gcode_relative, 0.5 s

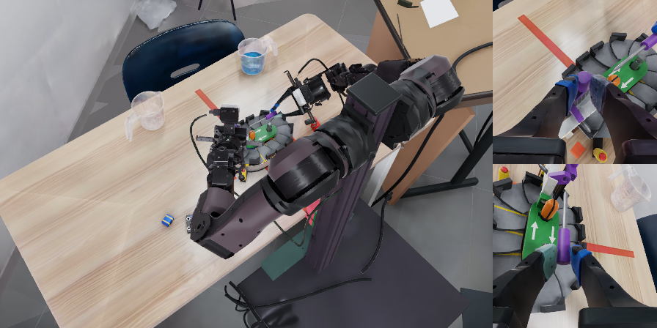R 326 -61 123, 30 85 -44, 87 -4 50, 11. L 337 64 146, 63 -59 -50, -68 -73 2, 12. Camera -261 462 1105, 43 -31 -85, -59 -81 0

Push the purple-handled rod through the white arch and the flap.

T1 G91 G1 X0.0 Y0.0 Z0.0 A0.0 B0.0 C0.0 S0.0
T2 G91 G1 X-0.9 Y-1.0 Z0.0 A-0.2 B-0.1 C-1.2 S0.0
